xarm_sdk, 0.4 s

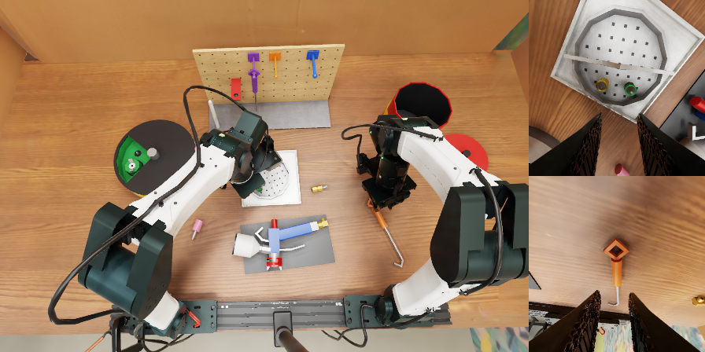R 243 -264 64, -34 -13 -93, 35 -94 0, 31. L 312 69 75, 9 -11 -99, -84 -54 -1, 38. Camera 68 26 801, 34 0 -94, -3 -100 -1
right.set_servo_cartesian([242.9, -264.5, 64.0, -179.9, 21.4, 20.6])
right.set_gripper_position(271)
left.set_servo_cartesian([312.3, 69.3, 74.8, -179.3, -8.2, -57.3])
left.set_gripper_position(335)

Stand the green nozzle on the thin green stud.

right.set_servo_cartesian([242.9, -264.6, 64.1, -179.9, 21.3, 20.7])
right.set_gripper_position(275)
left.set_servo_cartesian([307.3, 49.5, 69.4, -180.1, -9.8, -60.3])
left.set_gripper_position(329)
